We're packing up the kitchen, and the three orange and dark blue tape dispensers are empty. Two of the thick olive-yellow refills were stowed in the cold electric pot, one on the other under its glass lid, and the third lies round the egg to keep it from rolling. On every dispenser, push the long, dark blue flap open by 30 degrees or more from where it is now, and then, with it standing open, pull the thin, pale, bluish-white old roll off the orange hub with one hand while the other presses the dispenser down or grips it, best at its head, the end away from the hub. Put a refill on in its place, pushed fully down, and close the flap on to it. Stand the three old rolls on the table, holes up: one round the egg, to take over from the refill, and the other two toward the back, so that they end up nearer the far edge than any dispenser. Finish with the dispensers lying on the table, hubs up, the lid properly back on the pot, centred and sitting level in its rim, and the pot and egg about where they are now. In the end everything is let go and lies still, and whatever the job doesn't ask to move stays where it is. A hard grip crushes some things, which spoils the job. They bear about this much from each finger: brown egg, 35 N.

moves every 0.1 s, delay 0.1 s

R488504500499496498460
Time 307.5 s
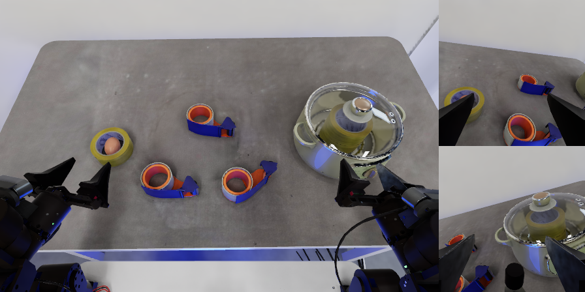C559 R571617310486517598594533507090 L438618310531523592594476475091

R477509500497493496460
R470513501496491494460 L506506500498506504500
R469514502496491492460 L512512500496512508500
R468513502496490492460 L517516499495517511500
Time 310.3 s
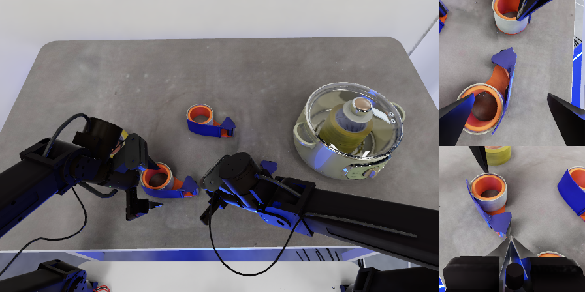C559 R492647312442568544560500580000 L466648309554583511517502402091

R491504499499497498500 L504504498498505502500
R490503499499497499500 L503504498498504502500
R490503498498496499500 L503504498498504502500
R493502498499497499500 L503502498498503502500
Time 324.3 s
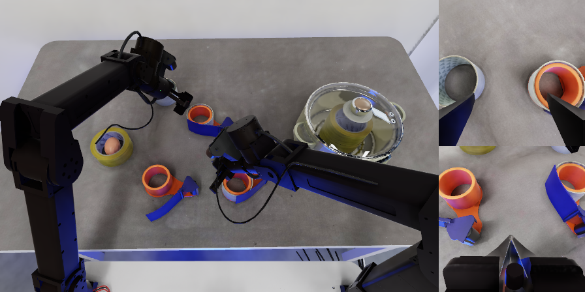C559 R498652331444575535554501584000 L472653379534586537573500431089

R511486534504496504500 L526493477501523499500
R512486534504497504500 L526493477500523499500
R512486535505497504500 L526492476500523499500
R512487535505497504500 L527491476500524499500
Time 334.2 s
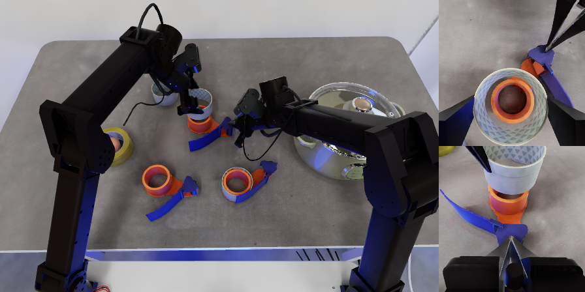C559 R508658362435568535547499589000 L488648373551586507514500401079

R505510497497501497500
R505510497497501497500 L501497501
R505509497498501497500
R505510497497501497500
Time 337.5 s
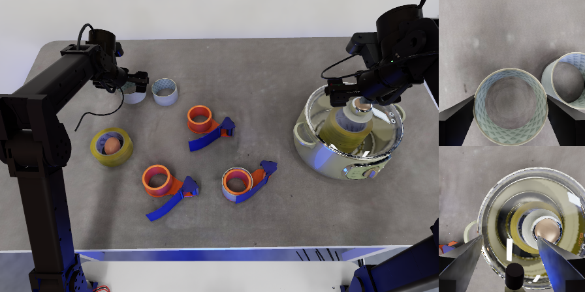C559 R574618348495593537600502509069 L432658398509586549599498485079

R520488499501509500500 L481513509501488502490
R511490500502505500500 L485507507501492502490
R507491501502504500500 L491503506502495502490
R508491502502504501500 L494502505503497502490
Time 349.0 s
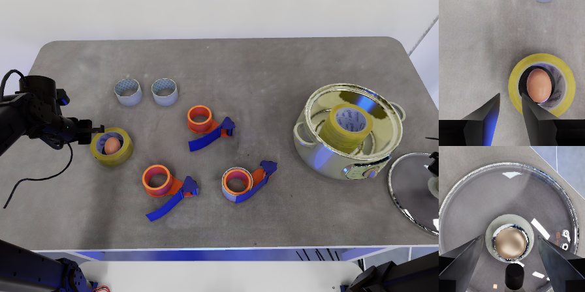C559 R647657314526594523567500426069 L411651345499593537600500502027

R487470504500496501500
R478476508501494501460
R472480511501492500460
R470482513502491500471
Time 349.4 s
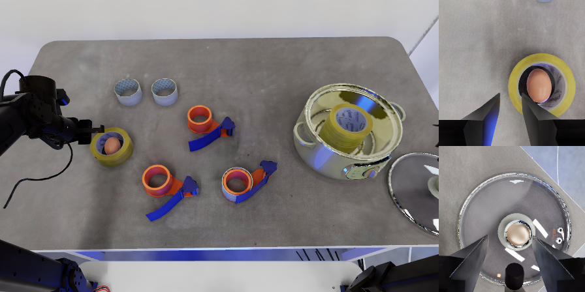C559 R643646317526593526570500429047 L411651345499593537600500502027

R471482513502491500490
R471482513503491500500
R470482514503491500500
R470483514503491500500
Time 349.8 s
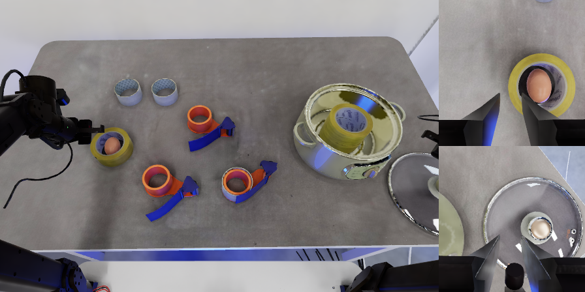C559 R632639322524592532579501438027 L411651345499593537600500502027

R470484514503491500500
R469486514503491500500
R468487515503491500500
R468490515502491500500
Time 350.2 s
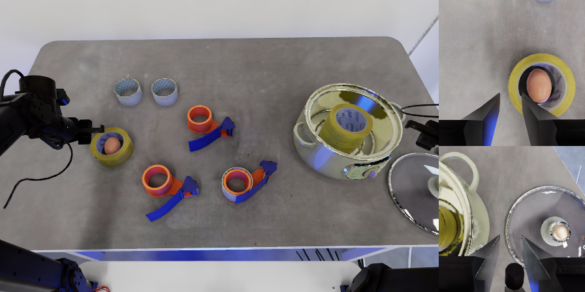C559 R621633328521590538586502448027 L411651345499593537600500502027

R468491515502492499500
R468494515503492499500
R469495516503492499500
R470498516503492499500
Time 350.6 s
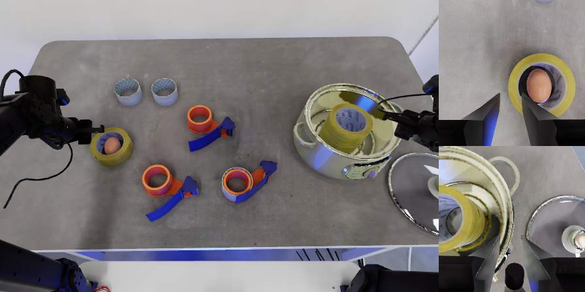C559 R609630334517588543591502459027 L411651345499593537600500502027

R469500516503492499500
R469501516503492499500
R468501516502492499500
R469502516502492499500
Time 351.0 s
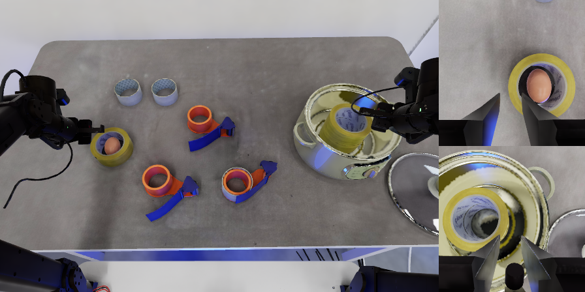C559 R595630341512586549596502472027 L411651345499593537600500502027

R469500517503492499500
R482498512503496499500
R483498511503496499500
R482499511502496499500
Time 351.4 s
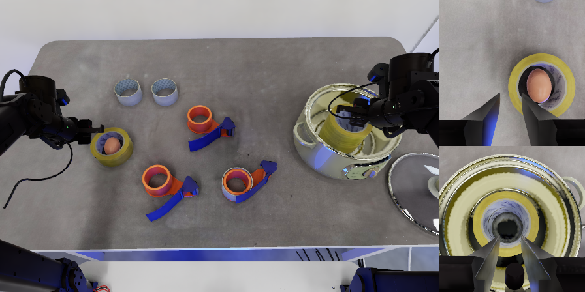C559 R587630345509585552598501480027 L411651345499593537600500502027

R480499511502495499500
R489499507502497499500
R491498506502498499500
R491499507501498500500
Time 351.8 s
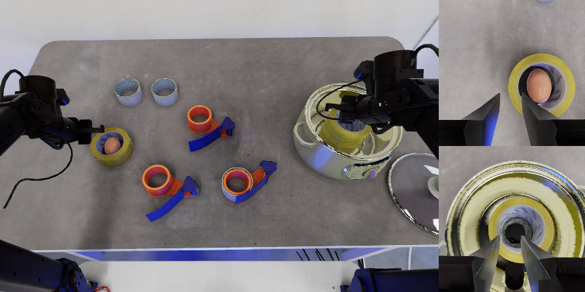C559 R581630348508584554599500485027 L411651345499593537600500502027

R490500507501497500500
R491499506
R491499505501498500500
R492499505501498500500
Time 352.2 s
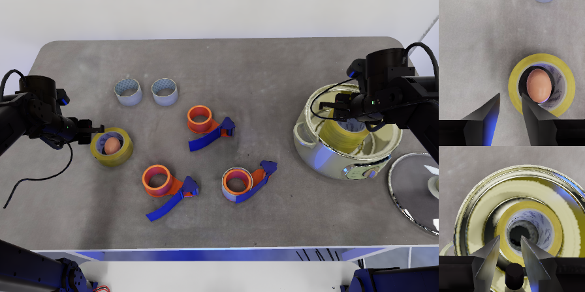C559 R578630350506584554599500488027 L411651345499593537600500502027

R493499505
R493499505501498500500
R496499503
R498499502
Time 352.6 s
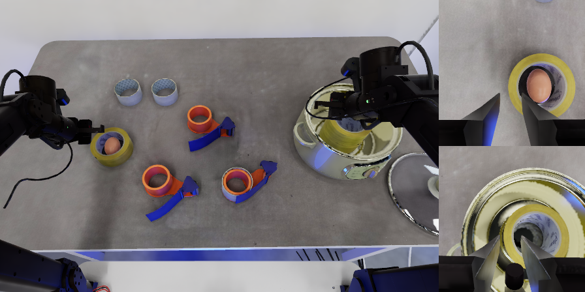C559 R575630352505583555599500490027 L411651345499593537600500502027

R499499502
R499499502
R499499502
R499499502
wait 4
R499510504 L501510505
R499519508 L503519509
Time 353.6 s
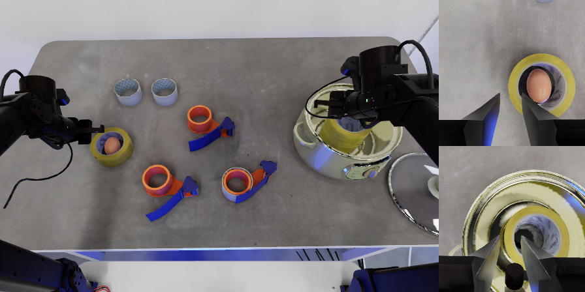C559 R575630352505583556600500490027 L411651345499593538600500502027

R499525506 L503526509
R500525504 L501526506
R500521502 L499522503
R500519501 L499519501
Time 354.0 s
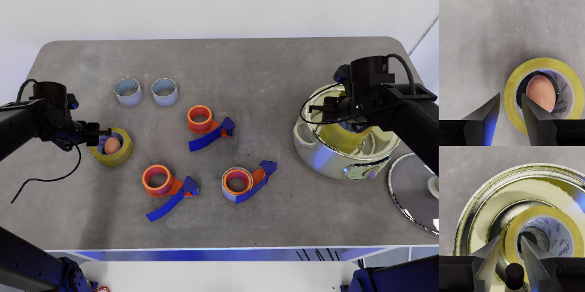C559 R575638355505583555600500490027 L412659348500593538600500501027

R501511500501500499472 L499512500500499501473
R501505500500500499472 L499507499500499501473
R499502499500500500483 L499504499499499500482
R500502499500500500482 L499504498499499500482
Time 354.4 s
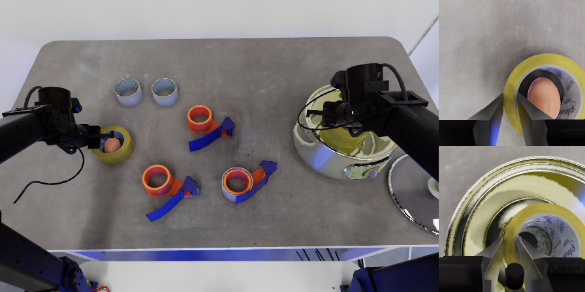C559 R575641355506583556600500490018 L412662349500592539600500501018

R500502499500500500482 L499504498499499500482
R500502499 L499504498
L499503498
L499503498
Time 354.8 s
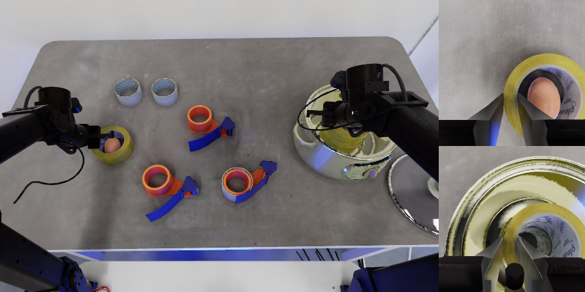C559 R575641355506582556600499490018 L412662349500592539600500501018

L499503498
L499503498
R500492500 L499493498
R500482499 L499482498
R500472499 L499471498
R501463501 L500462502
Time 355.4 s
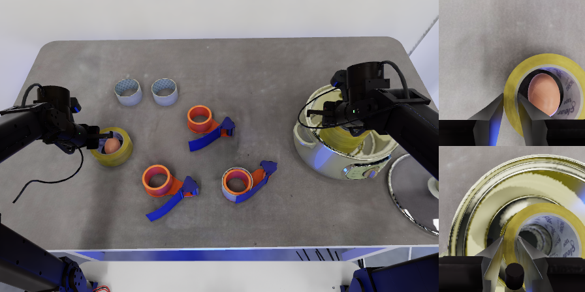C559 R575640354505584554600500491018 L412660347499593536600500502018

R501460502 L500460503
R501461501 L500462500
R501474500 L500475500
R501486500 L501487500
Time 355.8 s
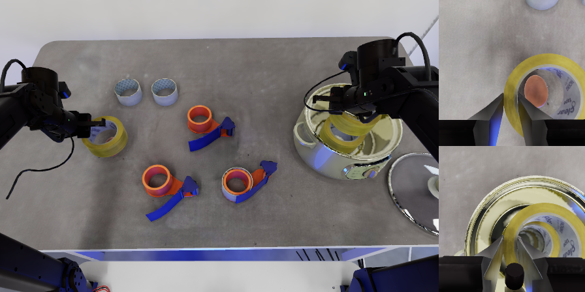C559 R575628355505583555600500491018 L412648348499593537600500502018

R501493500 L501495501
R502492501 L501494502
R502492502 L500494503
R502493502 L500494503
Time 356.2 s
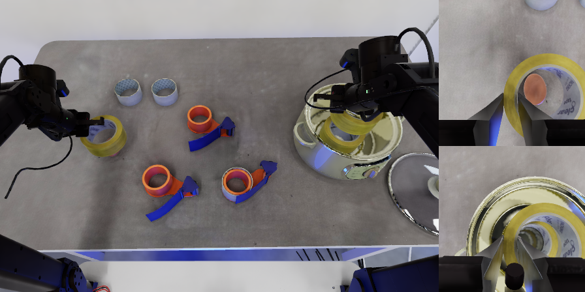C559 R574627354505584554600500491018 L412647347499593536600500502018

R502494502 L500494503
R502496501 L501496502
L501498501
hold
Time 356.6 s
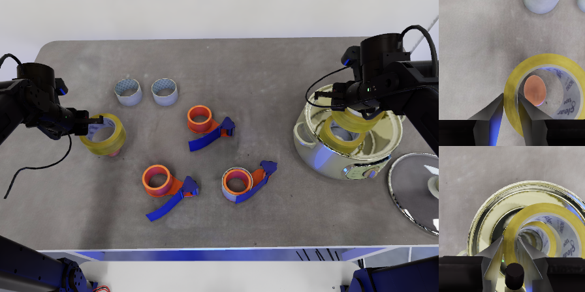C559 R575625355505583556600500491018 L412646348499593537600500503018

hold
hold
hold
R488499501500498500490
R477498502500496500490
